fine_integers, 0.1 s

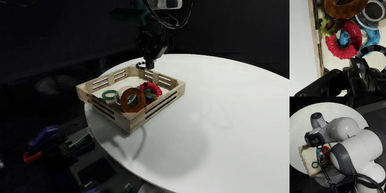R 541 78 138, 1 0 -100, -4 100 0, 11. Camera 166 -326 359, 56 64 -53, 75 -66 1
54089,7838,13796,-599,31345,-73,1135

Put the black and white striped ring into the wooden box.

56006,14908,13446,-543,31394,-40,0
